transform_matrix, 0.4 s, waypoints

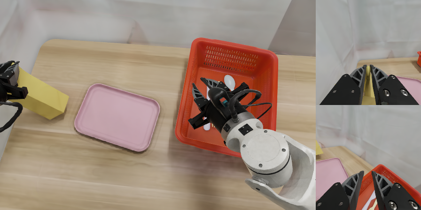R 412 -61 206, 83 39 -40, 51 -82 26, 22. L 441 375 245, 88 -14 -45, -17 -99 -1, 8. Camera 95 39 802, 41 0 -91, 0 -100 0
right matrix: 0.226 0.512 0.829 0.412 0.419 -0.819 0.392 -0.061 0.880 0.258 -0.400 0.206; gripper: 0.022
left matrix: 0.440 -0.166 0.882 0.441 -0.082 -0.986 -0.145 0.375 0.894 -0.008 -0.448 0.245; gripper: 0.008

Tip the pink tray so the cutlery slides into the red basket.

right matrix: 0.226 0.512 0.829 0.412 0.418 -0.820 0.392 -0.061 0.880 0.258 -0.399 0.206
left matrix: 0.439 -0.167 0.883 0.441 -0.083 -0.986 -0.145 0.375 0.894 -0.010 -0.447 0.245; gripper: 0.000
